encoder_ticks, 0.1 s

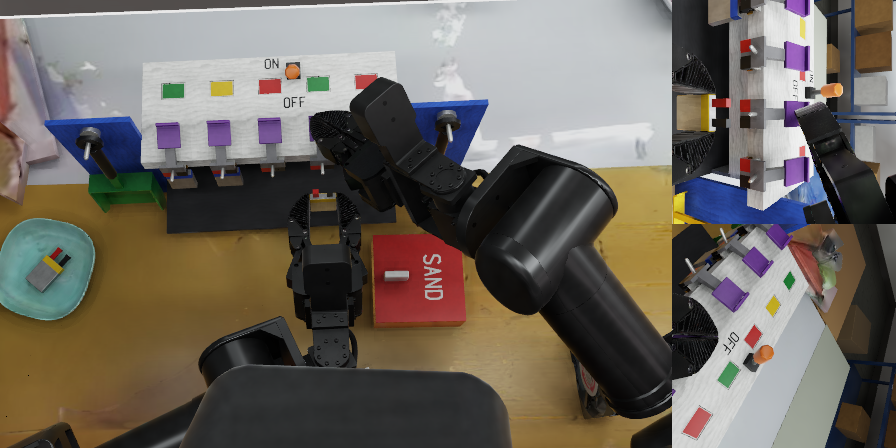R joints -12 -25 29 -129 -35 64 -8, 458 2 261, 63 53 -57, 64 -76 0, 0. L joints -6 24 -65 -111 34 9 69, 380 5 185, 91 1 -42, 1 -100 0, 33. Camera 96 1 1104, 27 -1 -96, -4 -100 0
1906,1765,2380,582,1648,2773,1954,0,1982,2323,1313,780,2433,2156,2834,33

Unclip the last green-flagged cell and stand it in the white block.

1904,1769,2375,575,1642,2785,1950,0,1983,2325,1312,773,2434,2159,2837,0
